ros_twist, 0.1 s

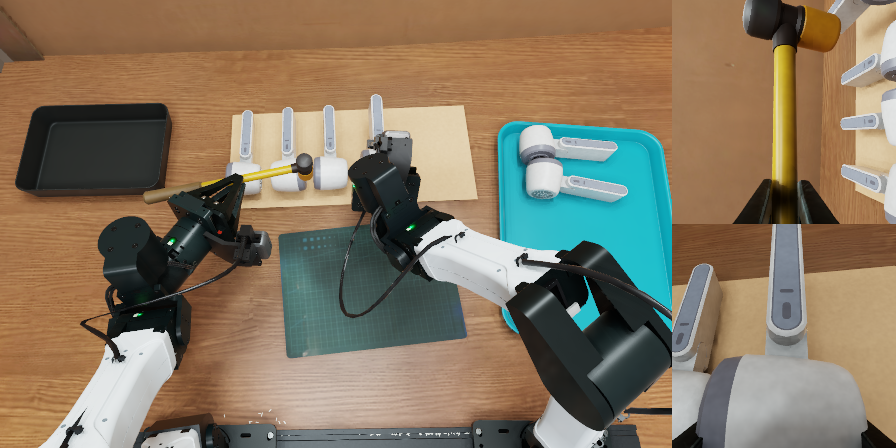R 435 -23 80, 81 5 -59, -1 -99 -10, 51. L 356 191 194, 85 -50 -18, -23 -4 -97, 13. Camera 65 39 801, 35 2 -94, -1 -100 -2

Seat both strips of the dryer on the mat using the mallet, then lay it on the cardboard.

right_twist: {linear: {x: 0.021, y: -0.003, z: -0.060}, angular: {x: -0.08, y: 0.08, z: -0.02}}
right_gripper: {position: 0.040}
left_twist: {linear: {x: 0.000, y: 0.000, z: 0.000}, angular: {x: 0.00, y: 0.00, z: 0.00}}
left_gripper: {position: 0.000}
